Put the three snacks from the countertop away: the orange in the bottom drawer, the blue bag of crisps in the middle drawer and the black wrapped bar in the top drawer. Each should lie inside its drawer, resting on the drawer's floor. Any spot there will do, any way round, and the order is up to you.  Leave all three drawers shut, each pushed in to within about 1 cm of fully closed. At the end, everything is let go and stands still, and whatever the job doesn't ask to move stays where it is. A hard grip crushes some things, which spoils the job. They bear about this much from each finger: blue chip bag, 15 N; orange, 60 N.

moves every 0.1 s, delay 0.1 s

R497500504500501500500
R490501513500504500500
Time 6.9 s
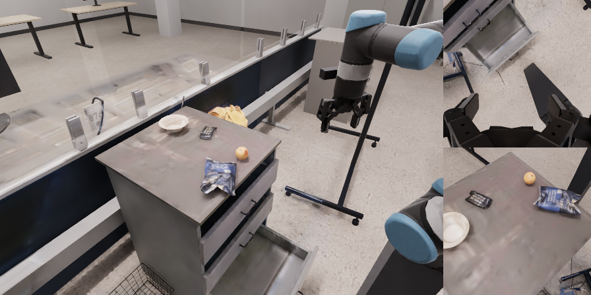C536 R582604412502600499597498522085

R478503528500509500500
R463508546501515500500
R447515564501521500500
R431525580501526501500
R418539591501530501500
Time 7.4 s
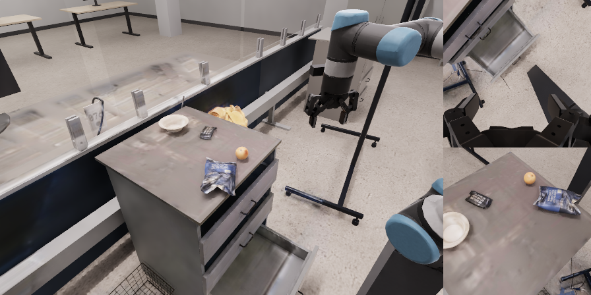C536 R574606422502600499599498511085

R433535573501524501500
R425548576500527501500
R419562577500529500500
R435553560500523500500
R427568563500526500500
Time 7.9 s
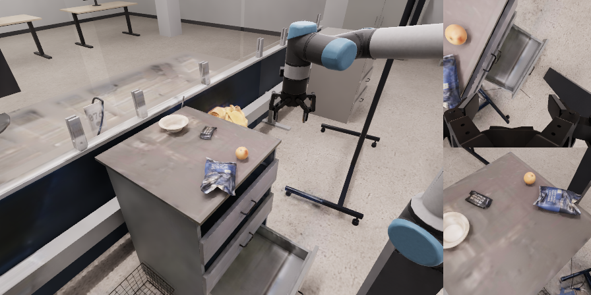C536 R554616444501600500599499486085

R423581562500527500500
R439567548500521501500
R436579546500523501500
R437584541500523501500
R439588537500523501500
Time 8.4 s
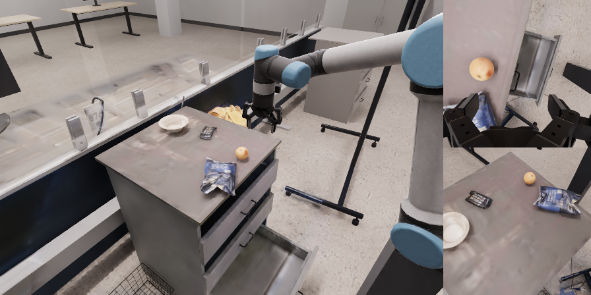C536 R531638464500600500591499459085

R445584531500521500500
R458568522500516500500
R473547513500510500500
R484528507500506500500
R492516503
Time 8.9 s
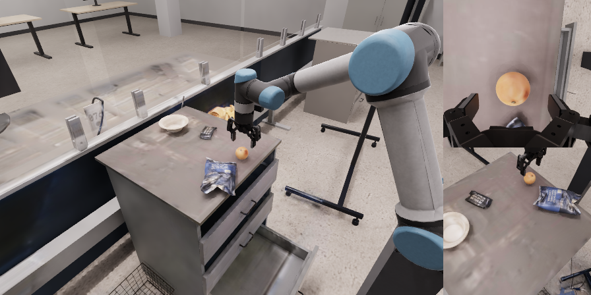C536 R517660473500600500581500442085

R496508501
R498505499
R499503499
R499502499
hold
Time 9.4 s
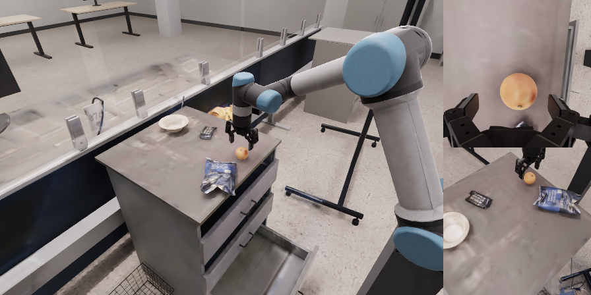C536 R515662474500600500580500440085

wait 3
R502506499
R502512498
R503517498
R503522497
R504524497
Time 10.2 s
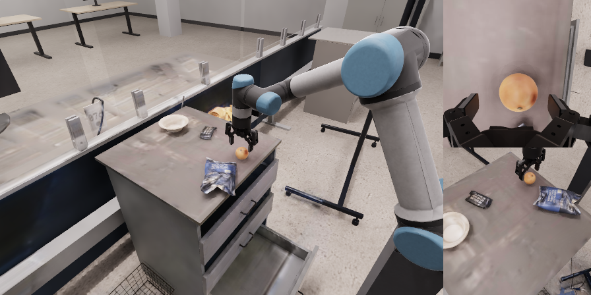C536 R515665473500600500580500440085

R504525497
R504525497
R504519498
R503513499
R502508499500500500460
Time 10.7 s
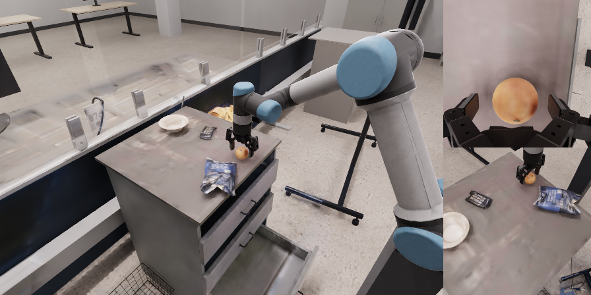C536 R516671472500600500580500440085

R502505500500500500460
R502503500500500500460
R502502500
R502502500500500500460
R502501500500500500471
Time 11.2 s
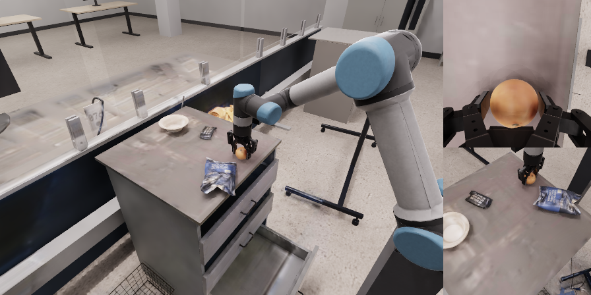C536 R516672472500600500580500440059

R502501500500500500482
R501500500500500499484
R501500500500500499484
R501500500500500499484
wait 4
R502485499
R504470497
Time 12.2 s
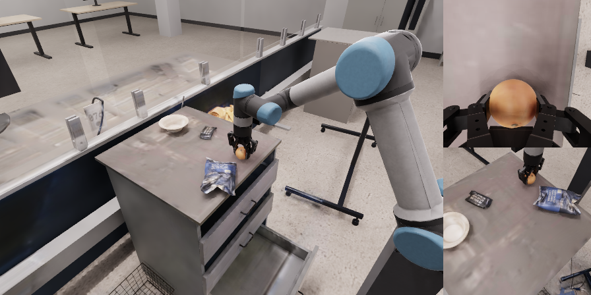C536 R516673472500600500580500440046

R517457487
R529446478
R543442469
R553441462
R544454469
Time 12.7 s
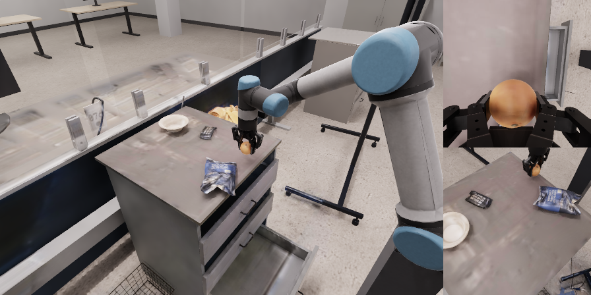C536 R521663469501600500580499440046

R547455466
R550455464
R540463471
R530472479
R518482488
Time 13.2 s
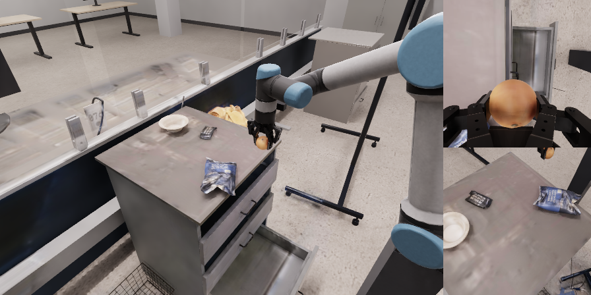C536 R536649457501600500580499441046

R510489494
R505493498
R503495499
R501496500
R500497501
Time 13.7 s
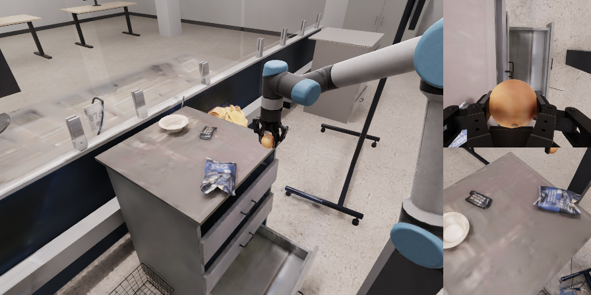C536 R540646455501600500580499440046

hold
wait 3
R500506502
R505522506
R512546510
R522574514
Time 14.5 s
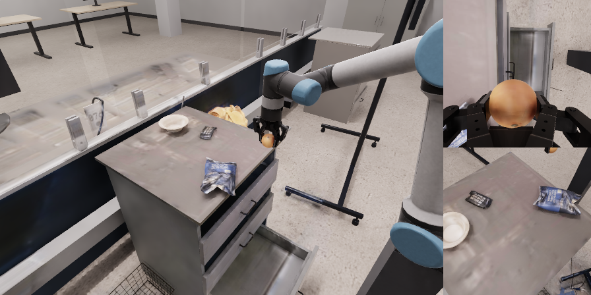C536 R540646455500600501580500440046

R533598514
R544616510
R538594505
R545599498
R551599489
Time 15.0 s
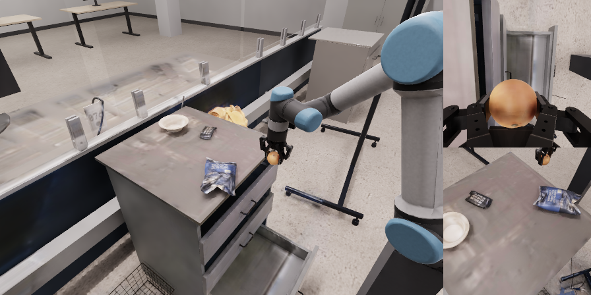C536 R549673459500600501580500440046

R558602481
R561599473
R559587468
R552570468
R540551473
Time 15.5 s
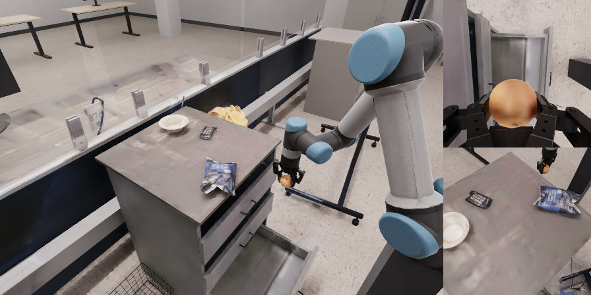C536 R564699456500600501580500440046

R526532480
R516519487
R508511492
R505506495
R503504496
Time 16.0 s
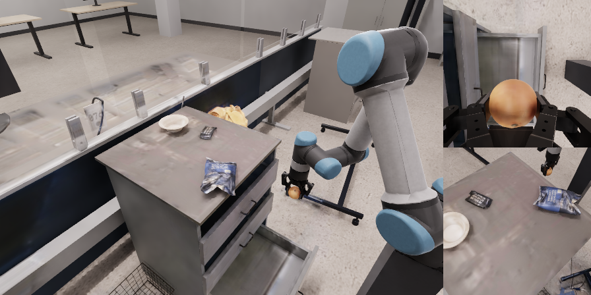C536 R573711450500600501580500440046

R502503497
R501502497
R501502498
hold
hold
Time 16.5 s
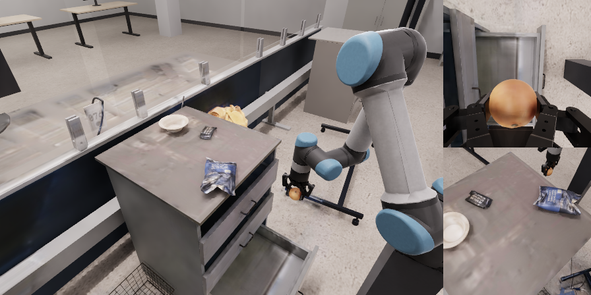C536 R574712449500600500580500440046

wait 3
R499502503
R497509508
R494520517
R491535527
R489553536
R488571543
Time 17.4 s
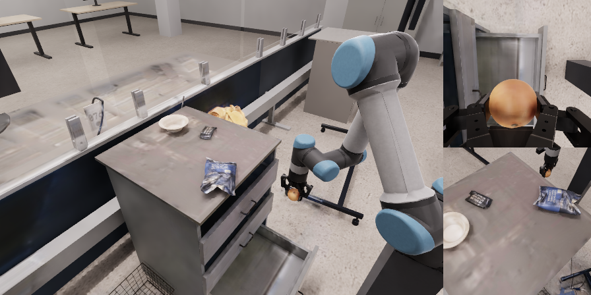C536 R573715451500600500580500440046

R488589546
R489606546
R492622542
R495598530
R499608523
